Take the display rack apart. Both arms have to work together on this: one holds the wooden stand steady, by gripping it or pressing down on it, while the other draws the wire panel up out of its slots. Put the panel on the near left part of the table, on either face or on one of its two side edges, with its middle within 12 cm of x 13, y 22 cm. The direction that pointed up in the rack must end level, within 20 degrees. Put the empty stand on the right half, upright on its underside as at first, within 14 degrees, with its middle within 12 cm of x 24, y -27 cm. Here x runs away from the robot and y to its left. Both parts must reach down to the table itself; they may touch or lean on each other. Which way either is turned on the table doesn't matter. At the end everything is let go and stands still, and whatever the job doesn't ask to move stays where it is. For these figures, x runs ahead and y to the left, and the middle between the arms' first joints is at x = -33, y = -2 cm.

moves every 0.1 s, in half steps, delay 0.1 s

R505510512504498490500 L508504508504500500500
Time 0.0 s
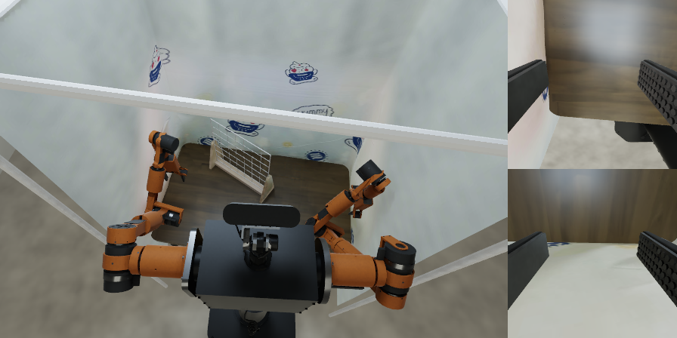C558 R608784388500597523505477597072e562763352 L411790421502600502600498495072e403765369

R503522520507496480500 L517512513506502500500
R499534528515492469500e479562397 L525518521510504500500
R502540534522488461500e490580360 L533522525514506499500
R499546530530486461500 L541524530516506497500
R495548528536486464500 L546526536518508497500
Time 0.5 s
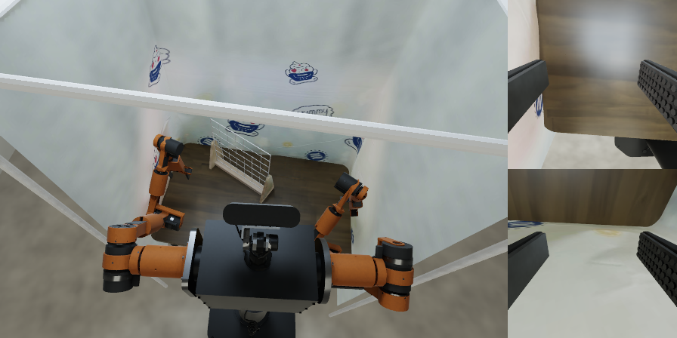C558 R612790396524589538493462592072e560774329 L416793426503599512600498493072e404767366

R485548523541488472500e538554270 L550530540522508497500
R481546515543490478500e576536268 L554532540522508495500
R474542501541490482500 L558530539524510493500
R466536494538494488500 L560530541526510493500
R456526492532496489500 L560530539528510493500e517536443
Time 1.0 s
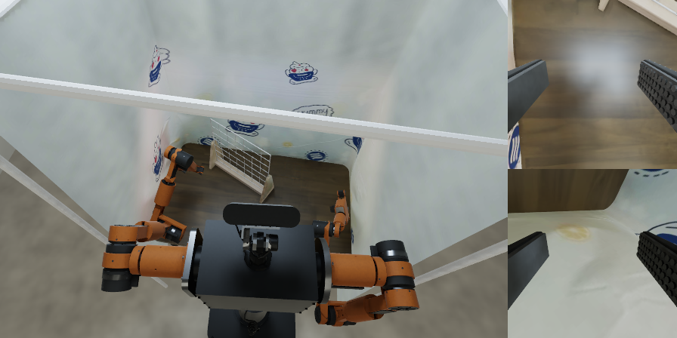C558 R609799403538559571475432569072e568783277 L430799438509594534599496485072e406774357

R448518494527496487500e516472407 L562528537530512493500e517536437
R438512495521494485500e517480437 L564526533532512491500
R434504497515490481500 L561524529532512489500
R424500503511488473500 L561520523533512486500
R422498508508486466500 L559516517535514486500
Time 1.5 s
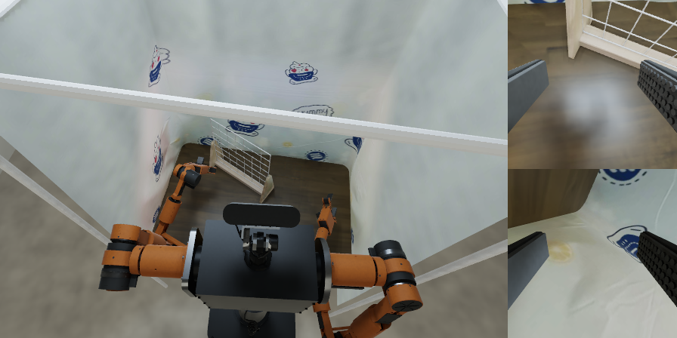C558 R597801403540537584464423552072e570777257 L444803448520580556596494474072e408782343

R413494514508486452500e545528528 L556510507539514484500
R411490518509490440500e542536554 L552506502539512482500
R405484526509488434500 L550504494539512484500
R403484530507484434500 L550498492539514484500
R403484530497478434500 L545496486539514482500
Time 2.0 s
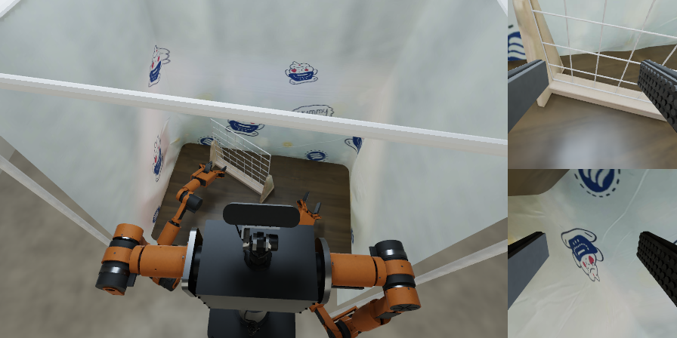C558 R572800408541508591422451539072e578783266 L460802452539546579591493459072e404789317

R407482530489474434500 L541492482539512482500
R413482530483468443500e514506507 L537492478537510482500
R417480530480462449500e514500493 L535490478535510484500
R427480527480458457500 L531490477533510484500
R437482523478454461500 L527488479531510485500
